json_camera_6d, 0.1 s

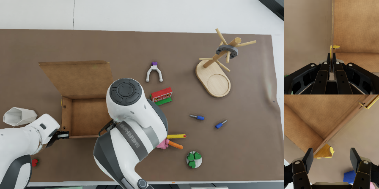R -92 119 620, -17 37 91, 68 -62 38, 66. L -353 175 640, -2 16 99, 100 -6 3, 6. Camera 751, 2 -15 -99
{"right": {"position": [-0.092, 0.119, 0.620], "rotation": [-0.710, -0.689, 0.143, 0.682, -0.623, 0.383], "gripper": 0.066}, "left": {"position": [-0.353, 0.175, 0.640], "rotation": [-0.060, -0.985, 0.160, 0.998, -0.056, 0.033], "gripper": 0.006}}

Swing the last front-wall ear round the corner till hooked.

{"right": {"position": [-0.090, 0.136, 0.612], "rotation": [-0.522, -0.838, 0.161, 0.840, -0.471, 0.268], "gripper": 0.074}, "left": {"position": [-0.353, 0.175, 0.640], "rotation": [-0.060, -0.985, 0.160, 0.998, -0.056, 0.033], "gripper": 0.000}}
